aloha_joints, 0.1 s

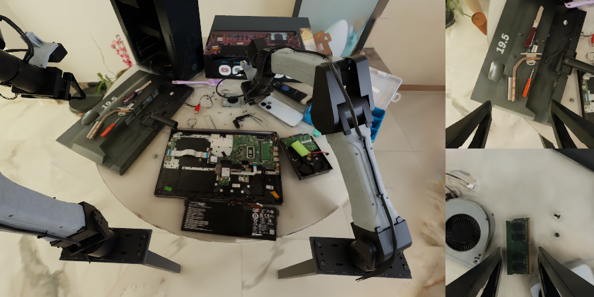R joints 24 146 126 -46 0 -1, 536 -70 14, 36 17 -92, 42 -91 0, 44. L joints 28 84 80 -60 16 30, 323 433 209, 49 -4 -87, -8 -100 0, 70. Camera -77 -2 556, 57 5 -82, 5 -100 -3
[0.495, 1.473, 1.394, -1.053, 0.273, 0.516, 0.72, 0.418, 2.553, 2.196, -0.805, -0.005, -0.019, 0.45]

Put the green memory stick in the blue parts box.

[0.495, 1.473, 1.394, -1.053, 0.273, 0.516, 0.72, 0.417, 2.552, 2.189, -0.801, -0.012, -0.017, 0.46]
